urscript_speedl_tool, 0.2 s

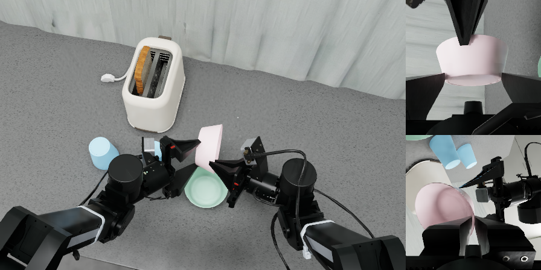R 41 764 276, -88 16 45, -47 -47 -75, 4. L -1 782 304, 78 25 57, -6 94 -34, 77. Camera 991, 2 91 41, 100 -2 0

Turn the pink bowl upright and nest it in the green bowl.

speedl(in_tool([-0.001, 0.003, 0.000, -0.01, 0.00, -0.05]), a=5) # right
rq_move(255) # right
speedl(in_tool([0.001, -0.004, 0.004, 0.00, -0.01, 0.01]), a=5) # left
rq_move(0) # left
